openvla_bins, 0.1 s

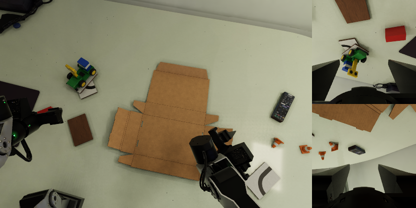R 260 115 628, 64 -34 68, -54 -83 9, 53. L -353 28 650, 4 -28 96, -98 15 9, 87. Camera 771, -1 -35 -94

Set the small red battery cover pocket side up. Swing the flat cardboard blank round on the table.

125 124 134 124 125 140 132 124 127 133 114 128 125 240
